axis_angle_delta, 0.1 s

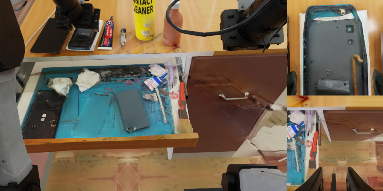R 274 -225 249, 53 0 -85, 0 -100 0, 28. L 526 162 135, 48 -3 -88, -11 -99 -3, 87. Camera -92 -30 545, 62 0 -79, -3 -100 -2

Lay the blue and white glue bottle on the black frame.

right position: 0.0 0.0 0.0; rotation: 0.04 0.85 0.52 0.1; gripper: 2.8
left position: -2.2 -0.6 3.7; rotation: -0.05 -0.57 -0.82 1.2; gripper: 8.6
